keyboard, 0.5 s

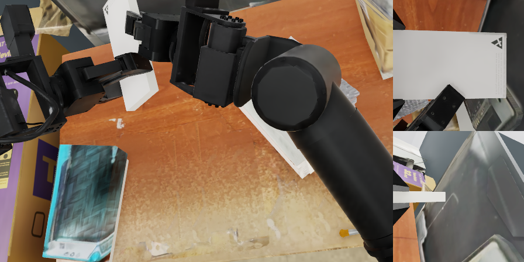R -254 530 382, -70 37 62, 63 73 28, 14. L -274 570 316, 58 68 44, 75 -66 3, 82. Camera 739, -28 90 34, 96 29 0

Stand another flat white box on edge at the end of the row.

R> d3 f4 s8 i1 q1 l3 x14 L> a30 r17 s25 i1 j3 z25
